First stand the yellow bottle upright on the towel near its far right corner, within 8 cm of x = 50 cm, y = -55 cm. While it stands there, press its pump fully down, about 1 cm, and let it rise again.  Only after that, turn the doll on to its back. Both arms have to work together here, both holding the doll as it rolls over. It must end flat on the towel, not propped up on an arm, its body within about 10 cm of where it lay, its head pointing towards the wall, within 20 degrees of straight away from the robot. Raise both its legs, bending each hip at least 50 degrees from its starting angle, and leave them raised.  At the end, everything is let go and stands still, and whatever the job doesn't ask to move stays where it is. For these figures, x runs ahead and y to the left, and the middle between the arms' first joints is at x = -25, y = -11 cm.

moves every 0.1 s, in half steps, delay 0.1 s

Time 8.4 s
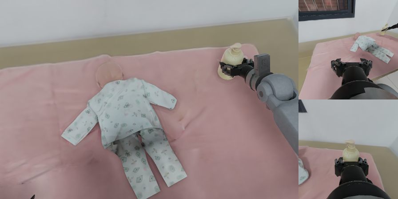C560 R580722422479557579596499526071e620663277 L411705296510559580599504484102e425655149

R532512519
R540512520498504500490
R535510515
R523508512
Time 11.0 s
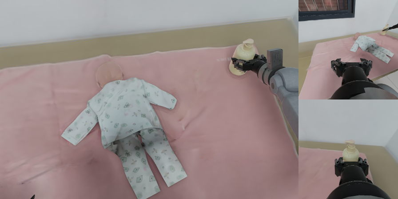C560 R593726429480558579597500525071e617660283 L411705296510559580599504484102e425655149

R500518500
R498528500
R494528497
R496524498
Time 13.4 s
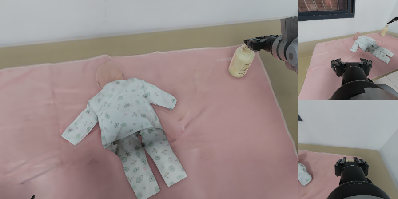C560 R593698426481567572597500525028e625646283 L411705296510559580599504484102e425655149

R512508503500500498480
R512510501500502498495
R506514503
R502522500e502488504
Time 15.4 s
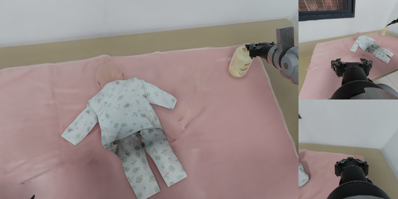C560 R592706426480565574597501525000e627639285 L411705296510559580599504484102e425655149

R514532483494502495500
R513532485494502495500
R513532485492502497500
R513532485492500497500
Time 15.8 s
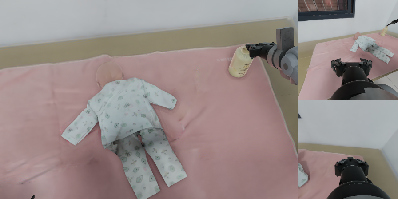C560 R593706426481564574597500525000e627639285 L411705296510559580599504484102e425655149

R513532485494500497500
R513532485494502495500
R514532483494502495500
R512532483492502497500
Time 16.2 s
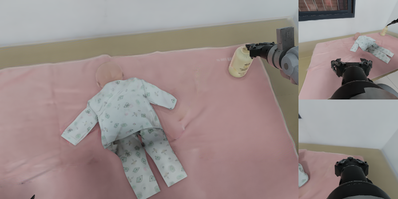C560 R593706427481564574597500525000e627639285 L411705296510559580599504484102e425655149

R512532483492500497500
R514532483492500497500
R513532485494502495500
R513532485494502495500
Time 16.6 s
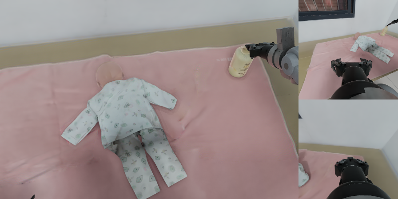C560 R593706426480565574597500525000e627639285 L411705296510559580599504484102e425655149

R514532483494500497500
R512532483492500497500
R513532485492502497500
R513532485494502495500
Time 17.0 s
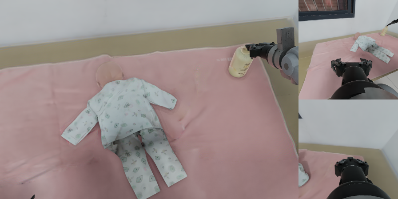C560 R592706426480564574597501526000e627639285 L411705296510559580599504484102e425655149

R513532485494502495500
R513532485494502495500
R514532483492500497500
R512532483492500497500
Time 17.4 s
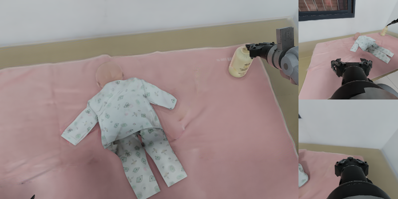C560 R593706426481564574597500525000e627639285 L411705296510559580599504484102e425655149

R513532485494502497500
R513532485494502495500
R513532485494502495500
R514532483492500495500
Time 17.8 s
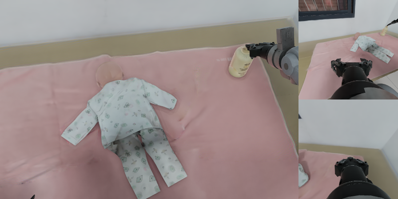C560 R593706426481564574597500525000e627639285 L411705296510559580599504484102e425655149

R512532483492500497500
R514532483492502497500
R513532485494502497500
R513532485494502495500
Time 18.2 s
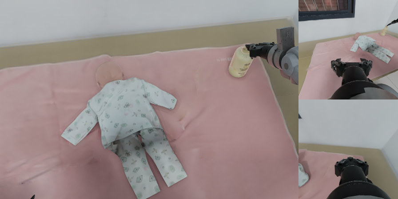C560 R593706426480565574597501525000e627639285 L411705296510559580599504484102e425655149

R513532485494502495500
R514532483492500497500
R512532483492500497500
R513532485494502495500
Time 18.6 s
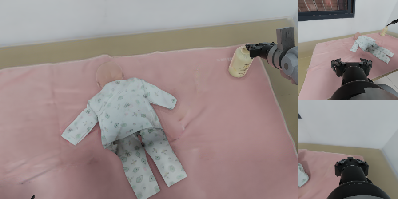C560 R593706426480564574597501526000e627639285 L411705296510559580599504484102e425655149

R513532485494502495500
R512532483494500497500
R512532483492500497500
R513532485492502497500
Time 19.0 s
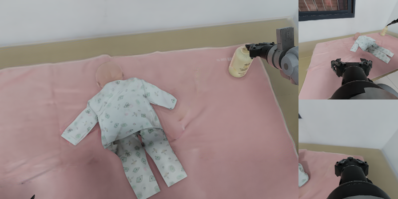C560 R592706426480564574597500525000e627639285 L411705296510559580599504484102e425655149

R513532485492502495500
R513532485494502495500
R513530485494500495500
R514532483494500497500
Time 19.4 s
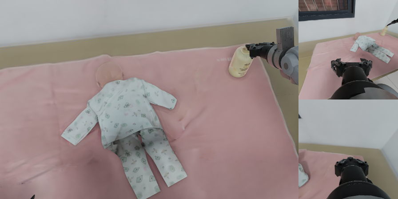C560 R593706426481565574597500525000e627639285 L411705296510559580599504484102e425655149

R514532483494502497500
R513532485494502497500
R513532485492502495500
R514532483492502497500
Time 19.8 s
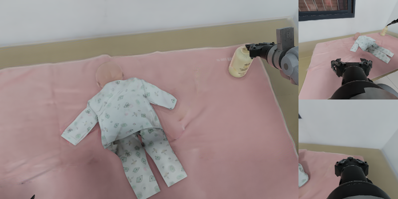C560 R593706426480564574597500525000e627639285 L411705296510559580599504484102e425655149

R513532485492500497500
R513532485494500497500
R513532485494502495500
R513532485494502495500
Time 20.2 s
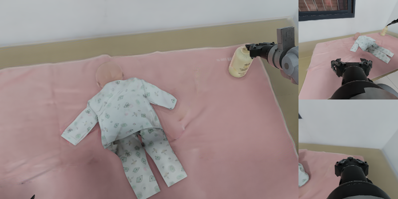C560 R593706426480564574597501526000e627639285 L411705296510559580599504484102e425655149

R512532483492502497500
R512532483492500497500
R514532483494500495500
R513532485494502495500
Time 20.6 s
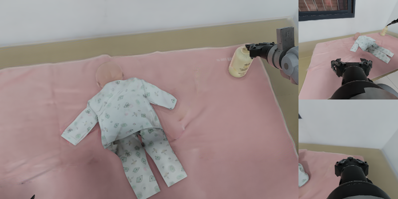C560 R593706426480565574597501525000e627639285 L411705296510559580599504484102e425655149

R513532485494502495500
R514532483492502497500
R512532483492500497500
R514522483492500497500 L513502507500506504500
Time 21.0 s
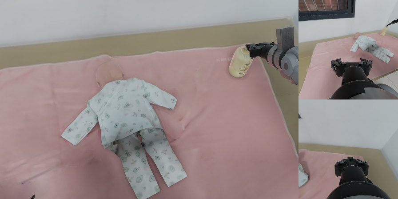C560 R593706426480564574597500525000e627639285 L411705296510559580599504484102e425655149

R513514485494502495500 L529502513499512508500
R513498485494502495500 L552500523501520512500
R511484487 L565500530501524514500e427484523
R511480493 L558498528501520512500e427480523
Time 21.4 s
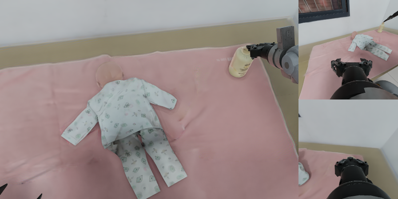C560 R593705425482567572597500525000e628638284 L417706299514561578596510475102e419655151

R506474497 L560502524499522512500
R504468496e510472497 L566504526499524514500
R502464500e508468499 L560500526501522512500
R494472495504496500540 L560500524501522514500e425492553
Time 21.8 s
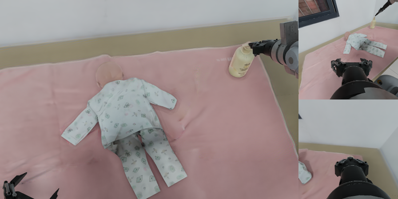C560 R594700424482568571597500525000e629634284 L429706305520563575590519461102e404653159

R481480488504492502540 L564504528500526518500e409488574
R481486488502494502540 L558500522499522512500
R469490483504490502540 L554504519499524514500
R456494476506486505533 L562506520500530518500
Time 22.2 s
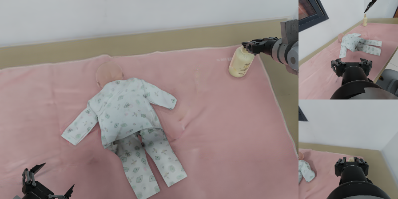C560 R590696422478566572596501529044e631632282 L440707309525565572580528447102e389652172

R449502469506484505522e511488485 L566508520500534522500e413474616
R447504469506484505509e511490487 L564510520498532522500e415466631
R447500469506482505500 L560512520498532522500
R447500469506484505500 L559514518500534522500e429416672
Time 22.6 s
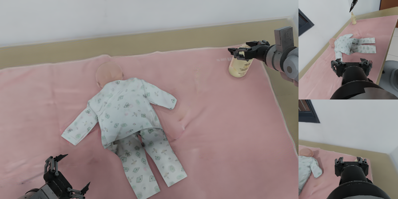C560 R579696417467562572592502540071e633631280 L454708314531570565561538431102e373647196

R447504469506484505500 L555516517500534524500
R445502469506482505500 L555516517500536520500e481454639
R470502479502490502500 L535510515498522520500e486438623
R472506481502492502500 L537514514498526524500e494422644
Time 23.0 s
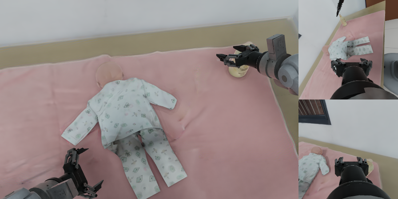C560 R568696411457558570586504550071e634631278 L465710316536572559542543421102e365636222

R462510476506486505500 L543518514499532532500e518362713
R452524471506482505500 L549522515498540538500e544338739
R458536472504484504500 L541528514499548548500e567320749
R456540474506484505500 L524534518503552557500e591306744
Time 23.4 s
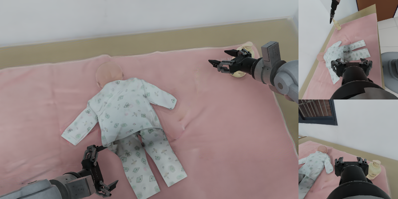C560 R560698407449554567581504559071e634633278 L479710316542574552530543415102e368628245

R458544476506482505500 L508536525504552559500e612306718
R460546476504482504500 L501532530507546555500e622334676
R462544478506484505500e487534505 L515520532506538541500e613392619
R460544476506484505500e485538505 L539516512502532526500
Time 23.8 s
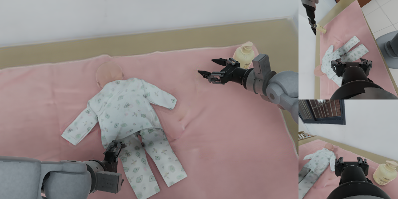C560 R551705402438549562572504569071e632636279 L486716319533585541488547413102e386602280

R458542476505484507500 L547512512502532522500
R460540478505484507500 L547514509500532522500e612440565
R462542478506484505500 L549512509500532520500e625432556
R462546478504484504500 L543514508502532522500
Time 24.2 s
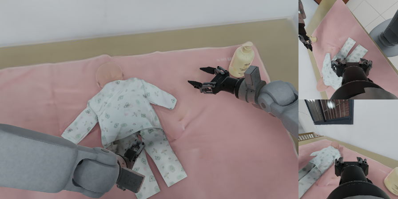C560 R543712398430543557564504576071e629642281 L495718319529589534463543418102e404593294

R460544478504482504500 L542516506500532522500
R460544478506482505500 L546516504500532522500
R462544478506484505500 L547514509502530520500e611472519
R462544478506484505500 L548512505502532520500e603482514
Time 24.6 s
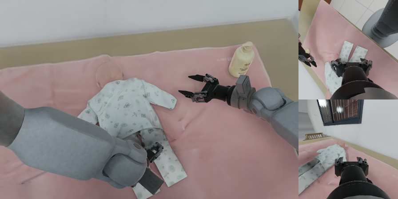C560 R533720393421538548552502585071e623648285 L505722318520594527436534431102e429584302

R466540481506486503500 L540512506500528518500
R479530488502492502500e478530504 L530508505501518512500
R483524490502492502500e482528502 L525506508501514510500
R484518495504494502500 L522506502501516510500e515524511
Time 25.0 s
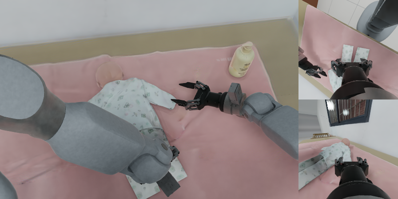C560 R526727389416535542545501589071e619654287 L512725318515596524423526442102e445582304

R485518493502494502500 L524506502499514508500e501538514
R489516493502494502500 L518506498497508506500
R492512495 L516504504500506504500
R494510497 L512504501500506502500e493528509
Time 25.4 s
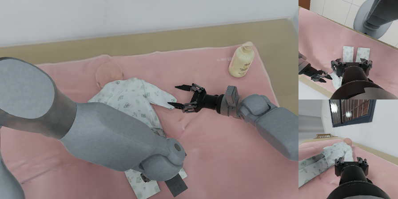C560 R523730387413532538540500592071e615657288 L516726318510597523416521451102e447587306

R494508495500496500500 L510504499500506502500e491528509
R492508495 L508502501500504504500
R494510497502496500500 L510502501500504504500
R494510497 L512504501500506504500e499526506
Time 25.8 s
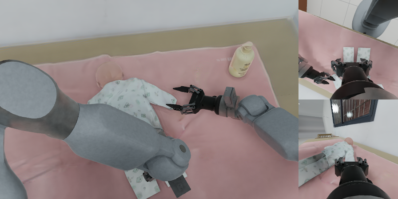C560 R521731387412532536538500592071e613658289 L517727318508597522413518454102e447591307

R496510496 L510504499e491530507
R500506498 L506502499
hold
hold
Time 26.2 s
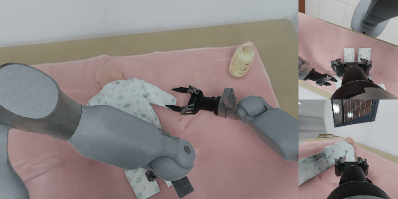C560 R521732386412531536538500593071e612659290 L519727318508597522412517456102e446595308

hold
R492512501
R484524504
R469542509
R465552513
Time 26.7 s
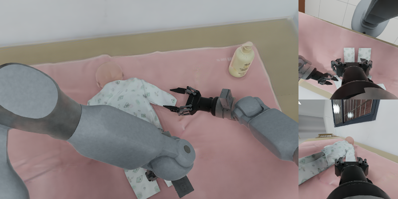C560 R518735387412531536537499593071e609661291 L519727318508597522412517456102e446595308

R469548511
R479540510
R491526509
R493518505
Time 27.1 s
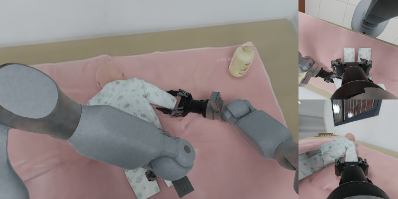C560 R512743389412531536537499593071e600666294 L519727318508597522412517456102e446595308

R500510502500498500460
R500504500500498500460
R504500502500500500460
R502500502500500500460
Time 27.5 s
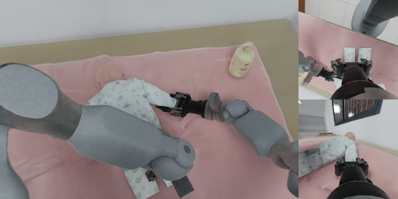C560 R512745389412531535536499593048e598667295 L519727318508597522412517456102e446595308

R502500502500500500460
R502500502500502500460
R500488502504500500490
R500476502508500503490
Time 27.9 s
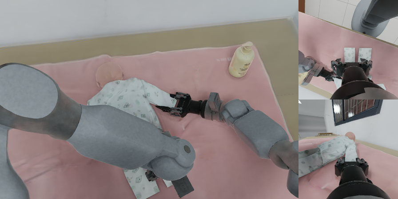C560 R512745389412531535536499593047e598667294 L519727318508597522412517456102e446595308

R498452500516498505490e526500482
R494430499521498508490
R490418499523498512490
R486414499525496512490
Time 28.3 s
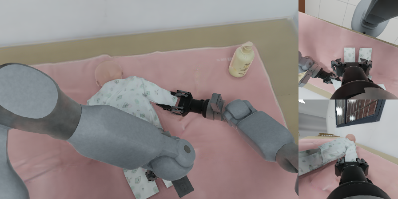C560 R512737388411526537535490593047e602667292 L519727318508597522412517456102e446595308

R483416492527494513490
R481418488527492513490e516508481
R479422484527492513490e510516477
R480424482527494515490
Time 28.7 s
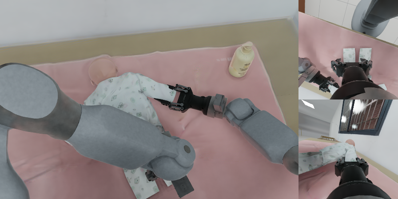C560 R509723387408513536533476591047e606666289 L519727318508597522412517456102e446595308

R483440486521494512490
R487456489515496509490
R490474495508498505490e497512490
R494484497e497512490
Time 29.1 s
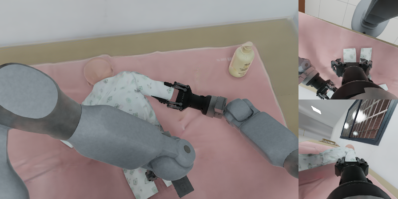C560 R507714384406503534531467589047e607667287 L519727318508597522412517456102e446595308

R496488500
R496488502
R496488502
R496488502
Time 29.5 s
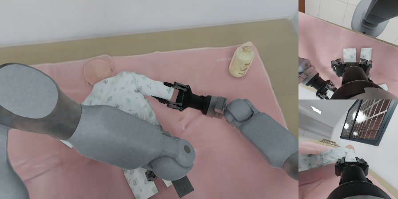C560 R507714384406503534531467589046e607669286 L519727318508597522412517456102e446595308

R496490502
R496492502
R498492502
R498494502
